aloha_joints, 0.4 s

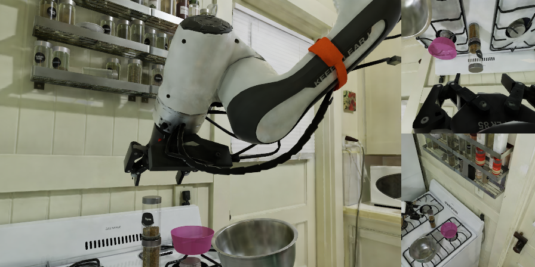R joints -19 -2 51 -126 -59 147 87, 581 278 223, 70 -14 -70, 21 98 1, 86. Camera 61 538 278, 81 -58 9, -58 -81 1
[-0.337, -0.037, 0.882, -2.200, -1.030, 2.563, 1.526, 0.99]

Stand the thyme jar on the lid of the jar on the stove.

[-0.344, -0.054, 0.874, -2.213, -1.007, 2.591, 1.481, 1.00]
